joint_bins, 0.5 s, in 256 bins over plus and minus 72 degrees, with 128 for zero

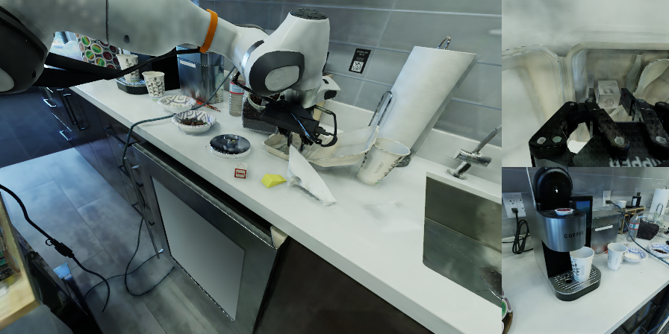R joints -49 71 35 -43 -23 125 -36, 742 -460 33, 36 2 -93, -8 100 -1, 42. Camera 207 -676 326, 66 47 -58, 63 -77 10

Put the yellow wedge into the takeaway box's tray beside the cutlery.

128 127 128 127 128 127 128 123
